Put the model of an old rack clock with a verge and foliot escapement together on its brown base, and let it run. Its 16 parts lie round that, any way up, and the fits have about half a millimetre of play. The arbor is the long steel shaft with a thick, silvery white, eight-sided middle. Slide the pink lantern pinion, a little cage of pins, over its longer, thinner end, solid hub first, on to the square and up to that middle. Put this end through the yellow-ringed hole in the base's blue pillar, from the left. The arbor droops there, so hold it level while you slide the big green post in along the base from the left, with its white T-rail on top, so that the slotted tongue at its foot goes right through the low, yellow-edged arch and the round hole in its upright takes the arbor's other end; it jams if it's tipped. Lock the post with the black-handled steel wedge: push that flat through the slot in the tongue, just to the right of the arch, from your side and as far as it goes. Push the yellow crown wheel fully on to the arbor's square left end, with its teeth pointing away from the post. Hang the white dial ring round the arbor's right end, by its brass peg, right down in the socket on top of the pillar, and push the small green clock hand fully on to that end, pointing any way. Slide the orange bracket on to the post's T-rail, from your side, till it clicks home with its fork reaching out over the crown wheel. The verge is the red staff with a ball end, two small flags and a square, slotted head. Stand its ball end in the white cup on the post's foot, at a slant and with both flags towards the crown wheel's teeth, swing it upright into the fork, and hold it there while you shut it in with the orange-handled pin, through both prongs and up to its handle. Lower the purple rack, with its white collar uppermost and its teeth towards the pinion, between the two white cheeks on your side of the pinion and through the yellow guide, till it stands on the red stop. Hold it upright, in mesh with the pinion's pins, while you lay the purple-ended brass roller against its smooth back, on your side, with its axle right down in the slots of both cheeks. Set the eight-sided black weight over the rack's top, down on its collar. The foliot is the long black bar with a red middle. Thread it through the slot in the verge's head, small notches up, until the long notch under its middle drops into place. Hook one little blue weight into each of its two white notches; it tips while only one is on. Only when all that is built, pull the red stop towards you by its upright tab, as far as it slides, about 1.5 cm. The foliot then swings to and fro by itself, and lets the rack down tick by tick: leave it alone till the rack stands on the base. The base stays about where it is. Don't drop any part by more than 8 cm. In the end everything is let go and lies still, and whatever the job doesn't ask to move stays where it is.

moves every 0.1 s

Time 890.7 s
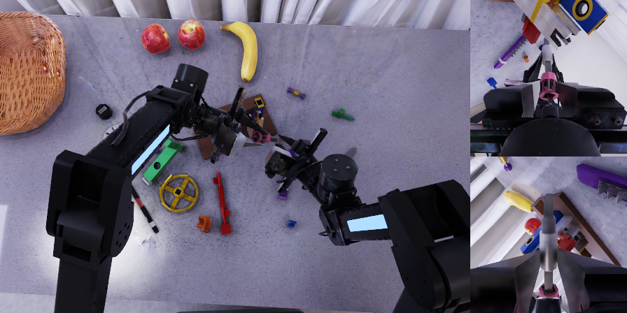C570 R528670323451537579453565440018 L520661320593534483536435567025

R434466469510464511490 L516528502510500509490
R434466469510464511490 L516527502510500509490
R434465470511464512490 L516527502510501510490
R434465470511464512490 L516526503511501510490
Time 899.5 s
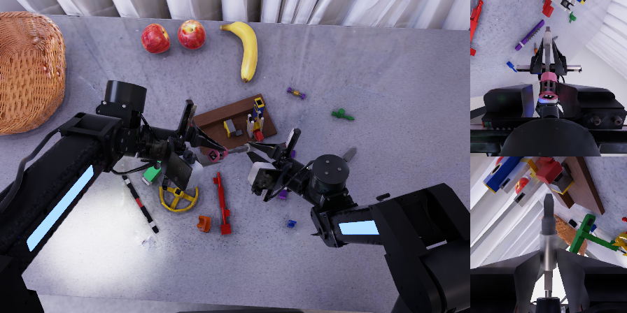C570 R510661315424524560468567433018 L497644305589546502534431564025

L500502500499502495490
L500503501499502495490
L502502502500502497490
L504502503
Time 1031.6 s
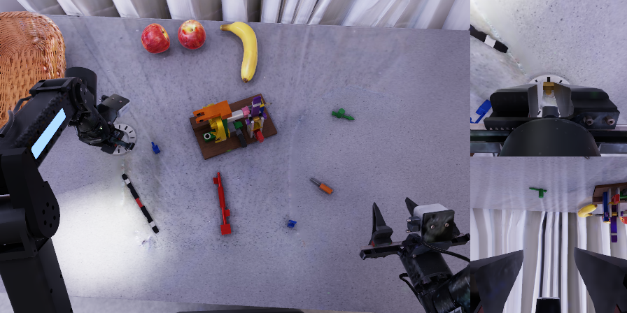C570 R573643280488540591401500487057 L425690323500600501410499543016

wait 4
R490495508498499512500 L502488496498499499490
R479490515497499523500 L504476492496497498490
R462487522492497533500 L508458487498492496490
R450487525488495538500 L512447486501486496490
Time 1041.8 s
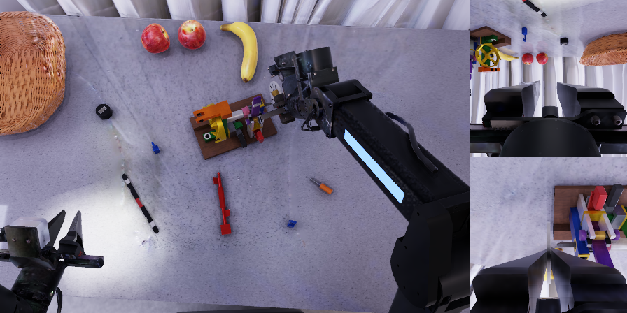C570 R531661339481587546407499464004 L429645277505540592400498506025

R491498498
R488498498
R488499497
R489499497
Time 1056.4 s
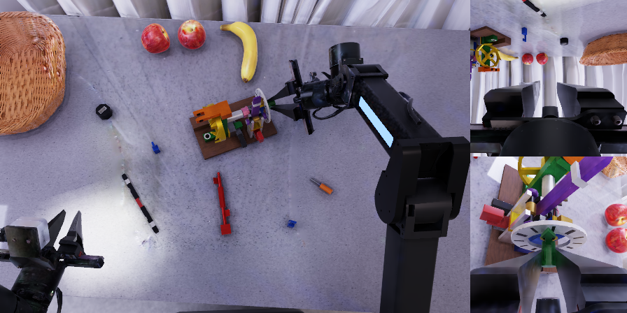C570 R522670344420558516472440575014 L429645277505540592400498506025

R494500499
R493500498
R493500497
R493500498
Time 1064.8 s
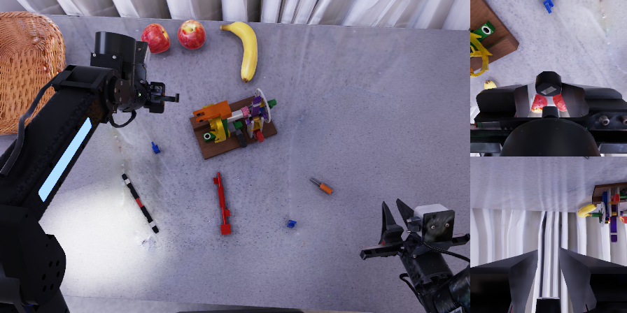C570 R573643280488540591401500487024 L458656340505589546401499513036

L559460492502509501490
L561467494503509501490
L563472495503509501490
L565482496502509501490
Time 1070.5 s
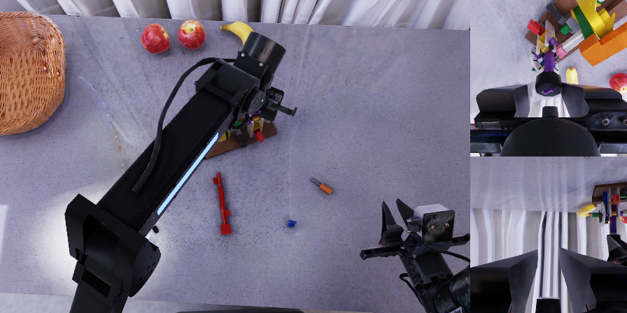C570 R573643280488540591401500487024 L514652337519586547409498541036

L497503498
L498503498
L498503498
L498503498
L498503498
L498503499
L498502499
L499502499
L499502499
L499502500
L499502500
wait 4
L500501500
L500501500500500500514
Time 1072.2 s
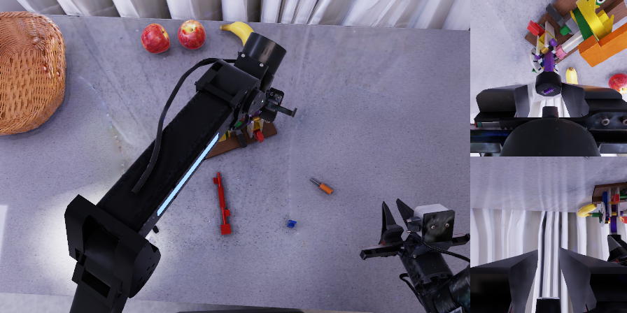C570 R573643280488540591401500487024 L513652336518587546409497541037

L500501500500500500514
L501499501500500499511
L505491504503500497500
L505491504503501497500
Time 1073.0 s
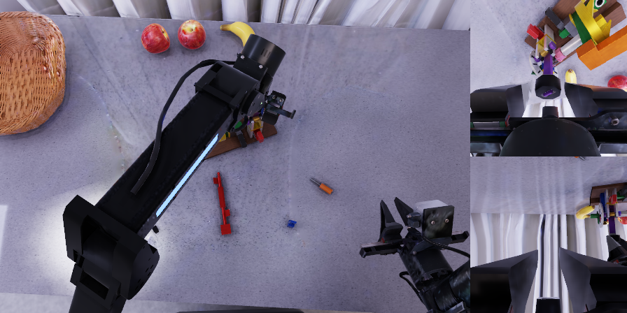C570 R572643281485545588401495486023 L513651335518587546409497541048

R474506516473500517500 L486469492501501497500
R465507521468499517500 L477470500504500495500
R454510525466497513500 L459470505506498494500
R449515524465497508500 L447467505507496493500
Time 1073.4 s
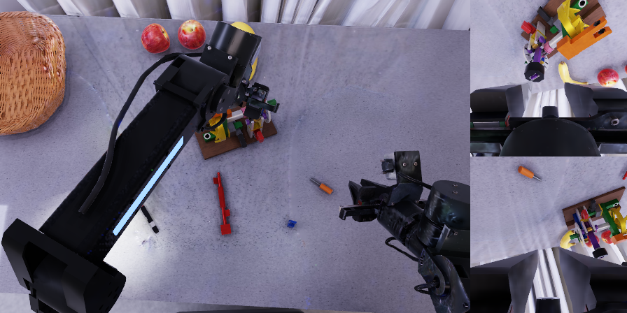C570 R559644289472568568404474487023 L505641334522584549409501541048

R445520520467498502500 L441465498508496492500
R445524515470498498500 L440467493508496493500
R445529508473498494506 L439472486509496493500
R446531503475498492506 L440476480510496494500
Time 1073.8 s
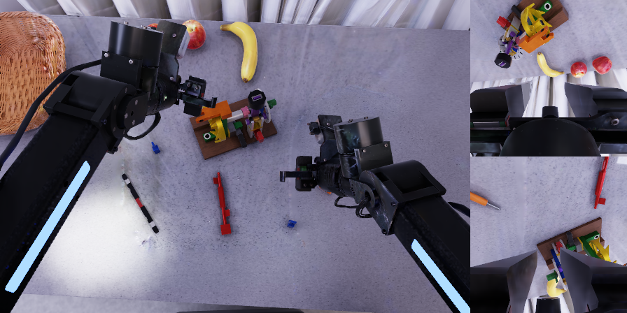C570 R533653298470590533405471492027 L477629329525576560406506533048

R448534497478499489507 L441480473511496494500
R449536492480499487500 L443483470512496495500
R453539487483498485500 L446489464513496496500
R454541484486497484500 L449494459513496497500
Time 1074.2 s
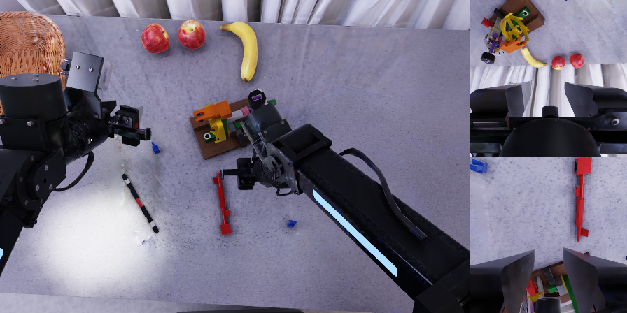C570 R512665296483598511402484492031 L454624315524566571404507526048

R460540481489497484500 L454501454514495498500
R466538480491498485500 L457506452515495499500
R475533482493497489500 L463515449516495501500
R482530486495496493500 L468520449517495502500
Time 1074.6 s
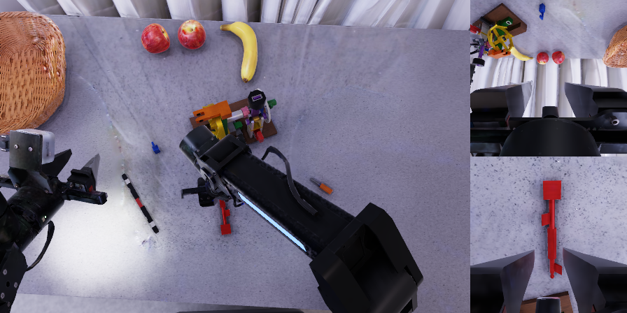C570 R498676290495600502401495487031 L439628298518554582402505518048

R493518493498498495500 L476527453515495503500
R500509496499500496500 L481529459514496504500
R504504499500501497500 L485531467509495503500
R506505498499500497500 L488530474506494502500
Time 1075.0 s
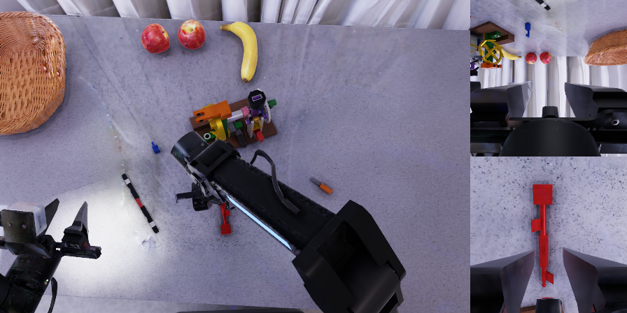C570 R495680289497600501401497486031 L430643279507542591400499508048

R506505498499500497500 L494516487503497501500
R505504498499500497500 L499503496
R505504498 L501496500
R503503498 L501497500
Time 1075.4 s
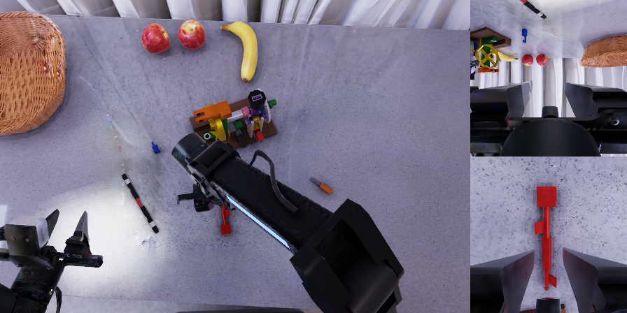C570 R496681288499600500401499486031 L429646277505541591400499506048

L501498500
L501498500
L501498500
hold
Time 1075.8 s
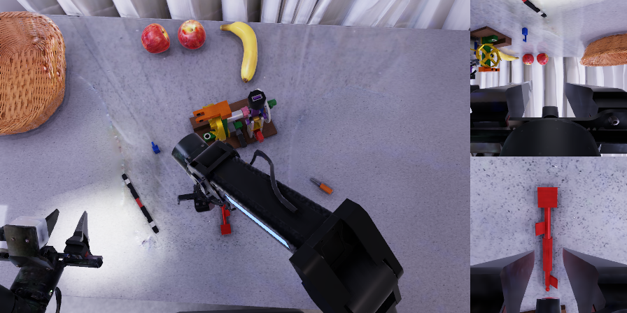C570 R496681288499600500401499486031 L429645277505540592400499507048

hold
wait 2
R499504502501500501500
R498508504502500501500
R498512504
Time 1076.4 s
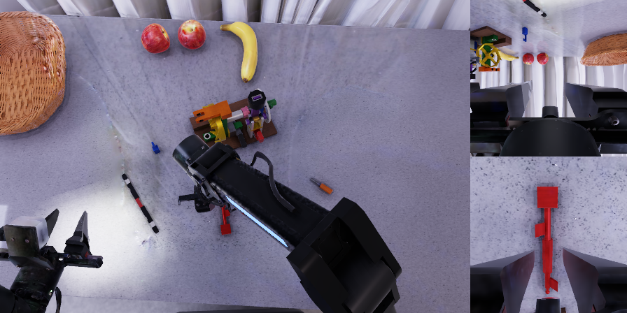C570 R496683289499600501401499486031 L429645277506540592400498507048

R498513503
R499512502
R499510502
R500507501500500500500
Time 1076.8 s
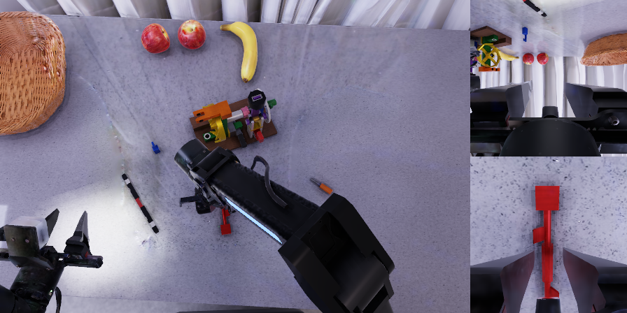C570 R496687289499600501401499486031 L429645277506540592400498507048

R501505500
R501503500500500500491
R500501501500500500491
R499500502500500500494
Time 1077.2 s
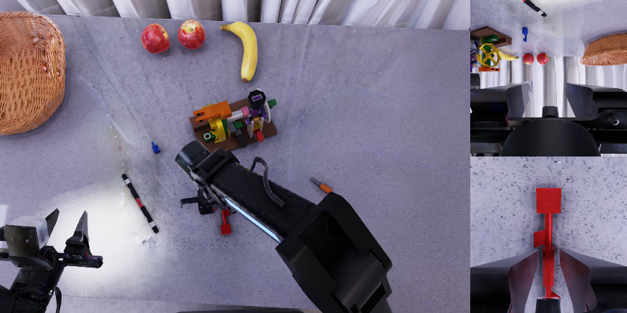C570 R496688288500600500401500486024 L429645277506540592400498507048

hold
hold
hold
R500499500500500500477
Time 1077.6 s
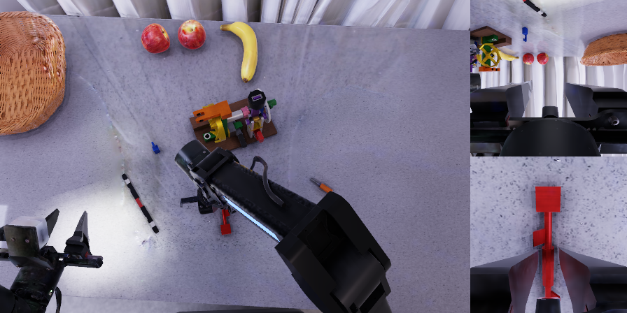C570 R496689288500600500401500486018 L429645277506540592400498507048

R500499500500500500477
R500500500500500501489
R500500500500500501489
R499500500500500501489
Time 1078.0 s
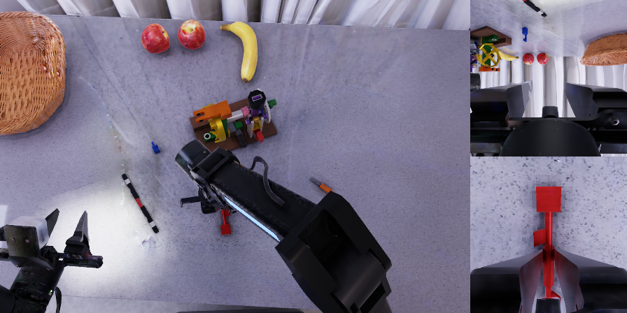C570 R496689288499600500401500486013 L429645277506540592400498507048

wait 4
R501487495498502500490
R502474490495503500490
R499466490491514506490
R496465494488525512490
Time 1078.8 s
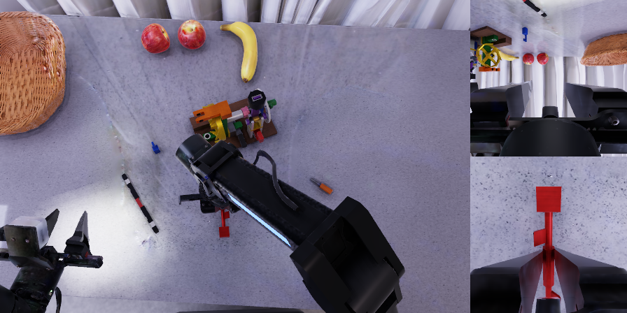C570 R496681286495600493400494496013 L429645277506540592400499507048

R496472498484533514490
R496477499482535515490
R495480501481535516490 L507500504494497491500
R494480503481535516490 L514500508487495482500
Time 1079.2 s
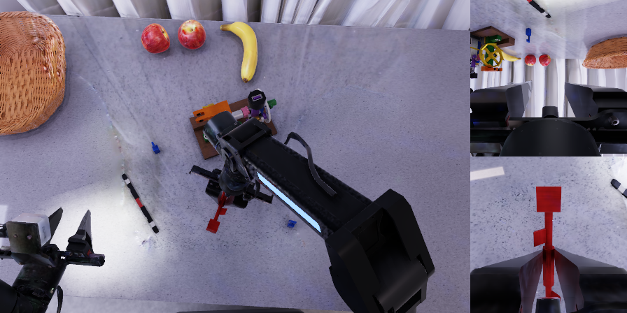C570 R496674286474595481408482535013 L431645277507542591400501507048

R494481505480534515490 L524495514481495475500
R495481505478533515490 L533492518478495473500
R497481506476531516490 L545490521476496475493
R499480507475531516490 L550492521474495478493
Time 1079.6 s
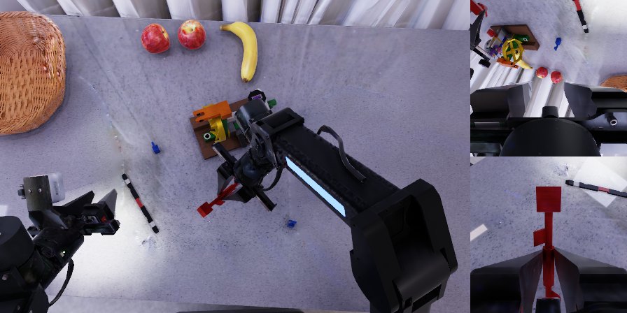C570 R496669289446580473439485578013 L447641285524561576407536500045

R500478508474529516490 L554496518474494482488
R501477509473528516490 L555499516475493486491
R503478509475524515490 L556504511477494491489
R505479509476522514490 L557506509479494494493
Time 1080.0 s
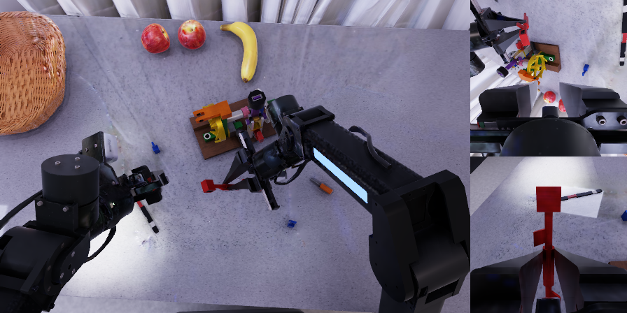C570 R498663292425561474471505595013 L471640291533576556414549485031

R506484506482516511490 L552509505483494497500
R507489504486511508490 L546510504486495498500
R503491501492506505490 L536511504491497499500
R499492499495502504490 L530512504495500500500
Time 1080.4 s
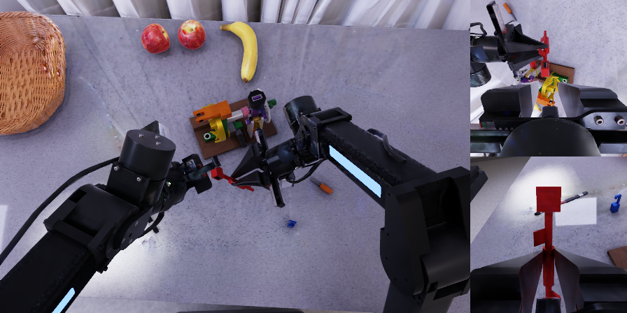C570 R501662294418553477483516597013 L489643292536583543416549476029

R497493498497500503490 L515508504
R497493498498500503490 L504503504
R497495497498500503490 L498501504
R497495498498500503490 L497501504
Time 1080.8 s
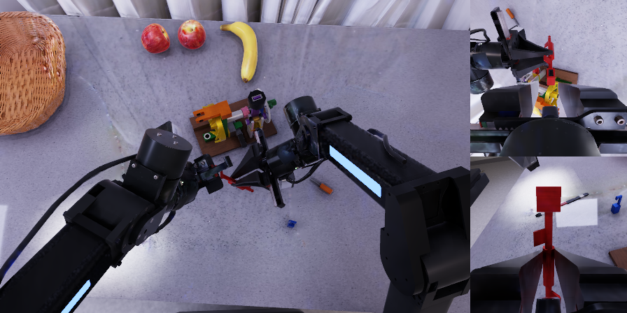C570 R501661294418552476483517597013 L492644292537583542416549476029

R497495499 L497501504
R498497499 L497501504
R499499499 L498501503
L499501502
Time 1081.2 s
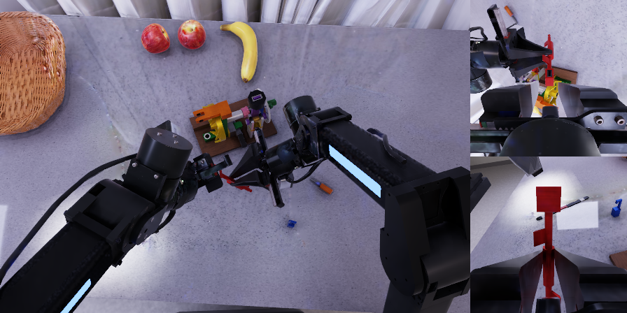C570 R500660294417550476483518597013 L492644293535583543416548476029

hold
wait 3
L502503503501500500500
L504505506502499500500
L505508507
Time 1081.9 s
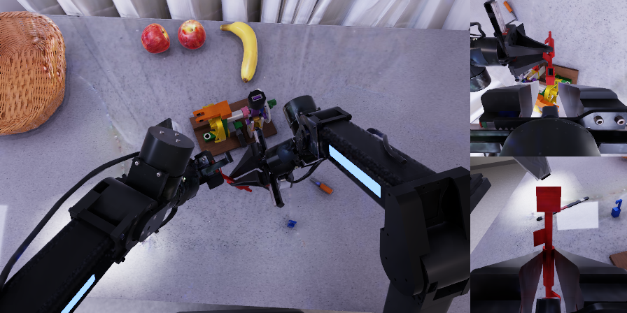C570 R500660294417550476483518597013 L492645295535582545416549475029

L506511505
L505512503
L504512503
L503509501499501500500
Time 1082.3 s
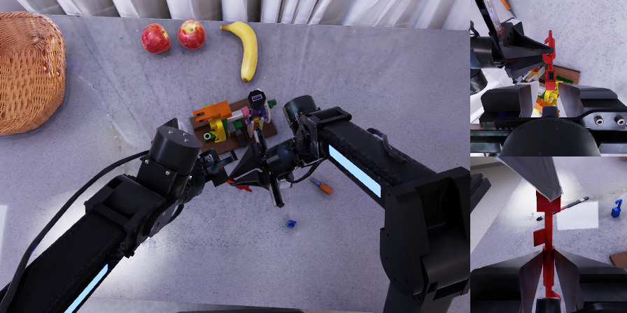C570 R500660294417550476483518597013 L494649297534582545416549475029

L502508498
L501505497499501500494
L501503497499501500494
L501502498
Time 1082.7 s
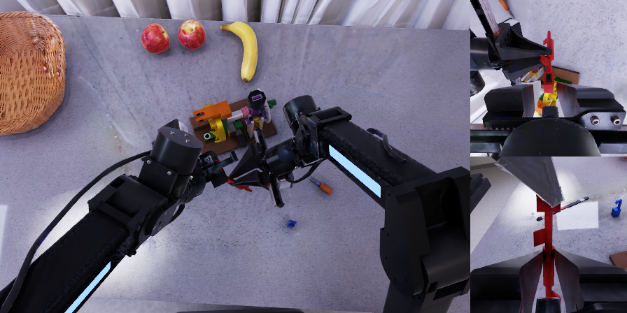C570 R500660294417550476483518597013 L494650297534583545416548475024

L501502498
L501502498
L501501498
L501502498499501500476
L500502498499501500476
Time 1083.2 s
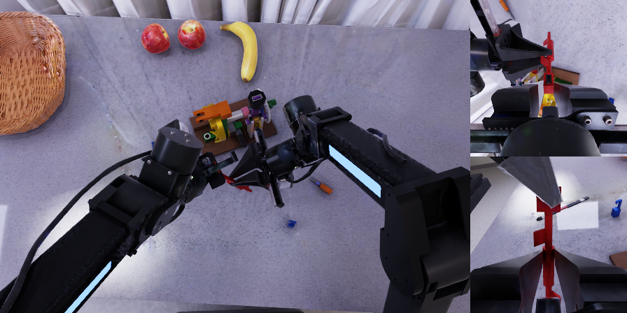C570 R500660294417550476483518597013 L494650297535583544416548475014

L500501498500501501487
L500501499500501501487
L500501499500501501487
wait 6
R500500500500500500514
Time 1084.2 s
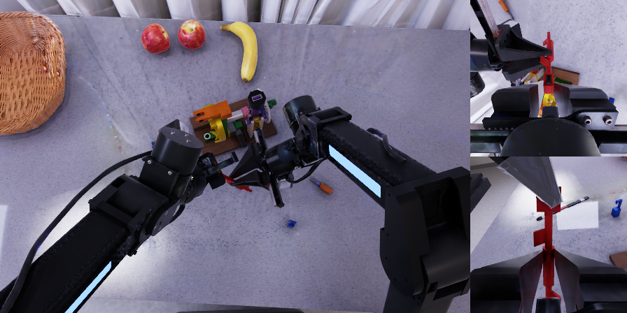C570 R500660294417550476483518597013 L494650297534583544416548476014

R500500500500500500510
R500500500500500500507
R501502500 L500496503
R501502500 L501496504501498498490
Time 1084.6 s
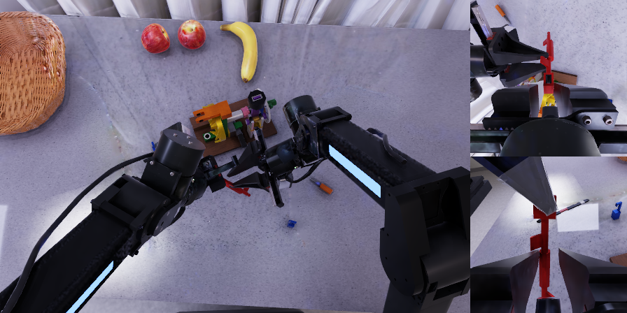C570 R500659294416549476482518597022 L494651295534584542414546476014

R502502500 L501496504501498498490
R514498501502498498500 L501496503
R526492501503497497500 L501497502
R536489506517496498500 L490492494501499502490
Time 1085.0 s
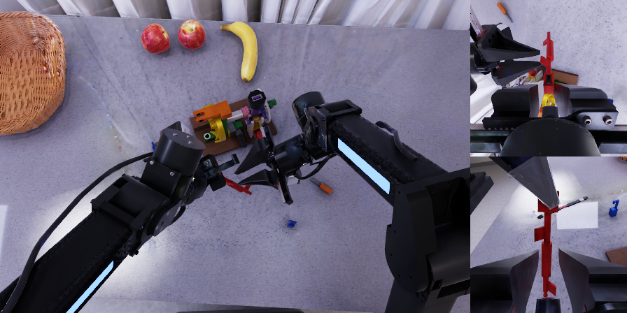C570 R506657295417551476481514597022 L494650296534584543415547476014

R538488509531495499500 L479487486501499505490
R539484509542493498500 L465482492503497509490
R541482507546492496500 L457481501505495511490
R541482503546492493500 L459485527508493511490
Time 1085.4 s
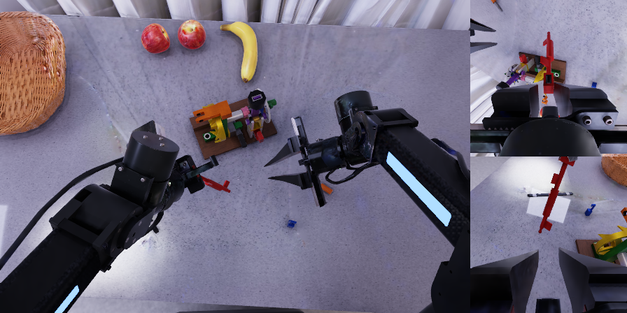C570 R521651297419559497474470592022 L482643295525583549413542473014

R540483501545492491500 L465489548510493509490
R539485499545491488500 L472501558509493508490
R539486498544492486500 L477509557506494508490
R538487497544492483500 L489515550503495505490
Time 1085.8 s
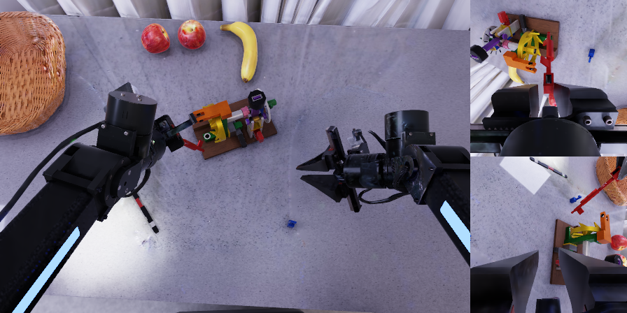C570 R534647294425564519463436568022 L472643314513581558412537469014

R537488497543492480500 L498518544502496503490
R536489496542493477500 L506520529500498501490
R536490495541493475500 L510520519498500501490
R536491495539494472500 L507512509
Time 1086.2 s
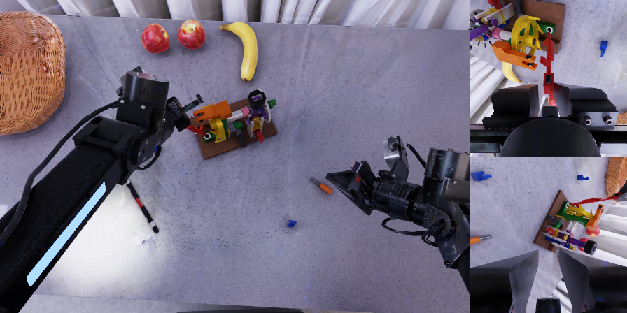C570 R548644290440564549439425524022 L473651326510581558413535466014

R535491494538495470500 L504506503
R535492494536496468500
R534492493534497466500
R534493493532498464500
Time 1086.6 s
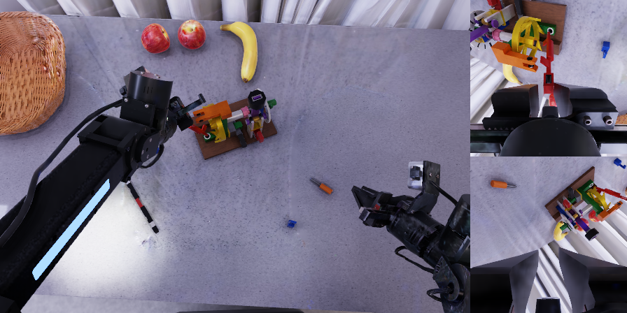C570 R560643286461557572415448495022 L474651327510581558412535467014

R533494492530499463500
R531495492526500465500
R528494492523501466500
R520496493517502475500
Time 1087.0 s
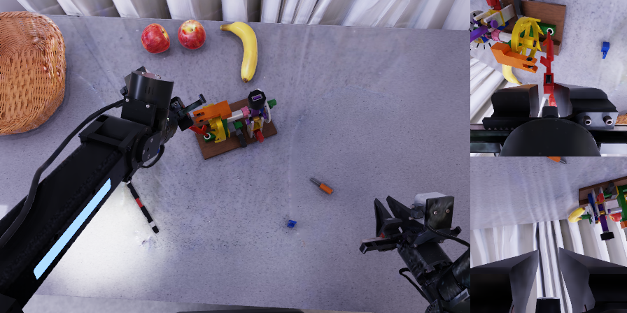C570 R570644281481546587402487486022 L474652327510581557412534466014

R514498494512502483500
R508497498507501490500
R504494501505500494500
R503492503504500496500
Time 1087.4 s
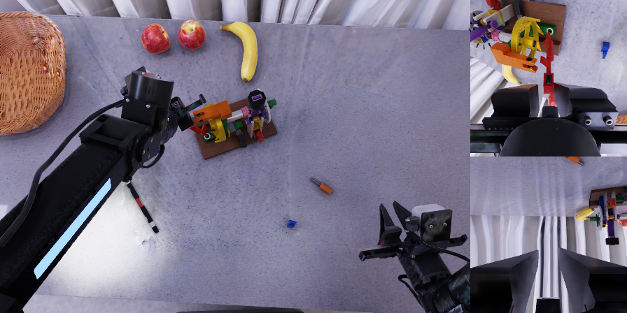C570 R573645279486543589401498486022 L474652327510581557412534466014

R502492502504500497500
R502493502503500498500
R502493502503500498500
R502495502503500498500
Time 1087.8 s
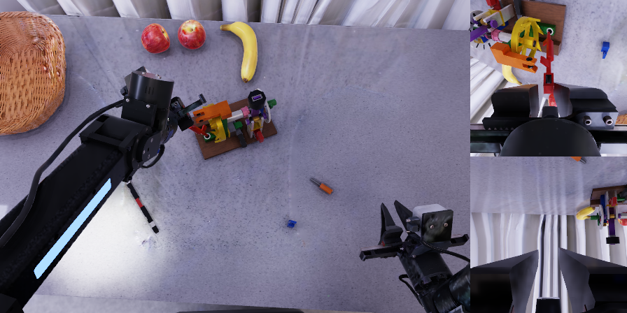C570 R573644280487541590401499486022 L474652327510581557412534466014

R501496502
R500498501
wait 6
L500502500
L500504501501499500490
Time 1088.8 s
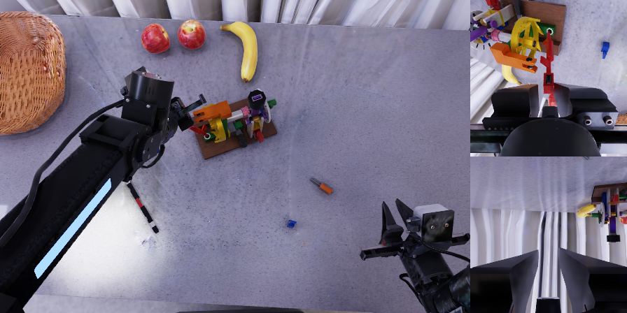C570 R573643280487540591401500486022 L474652327510581557412534466014

L500505500
L500506500
L500506500
L500506500
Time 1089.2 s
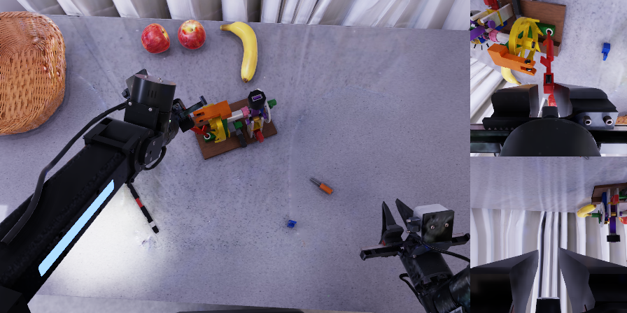C570 R573643280487540591401500486022 L474654327509581558413534466014

L500505500
L500504499
L500504499
L500504499
